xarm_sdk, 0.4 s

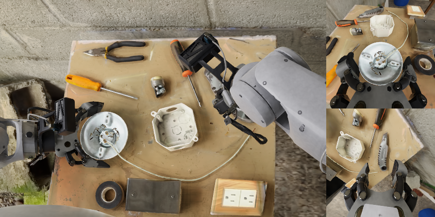R 408 -124 96, 28 32 -90, 73 -68 -1, 67. L 323 135 31, 20 -90 -39, -98 -22 0, 121. Camera 106 -192 956, 29 22 -93, 9 -98 -20
right.set_servo_cartesian([408.2, -124.0, 95.8, -179.1, -25.4, 46.7])
right.set_gripper_position(473)
left.set_servo_cartesian([323.4, 135.1, 31.1, -179.9, -66.8, -77.2])
left.set_gripper_position(850)

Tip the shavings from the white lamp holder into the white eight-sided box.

right.set_servo_cartesian([387.0, -148.4, 126.8, -179.3, -36.8, 51.3])
right.set_gripper_position(477)
left.set_servo_cartesian([322.5, 136.4, 30.2, -180.0, -66.3, -77.5])
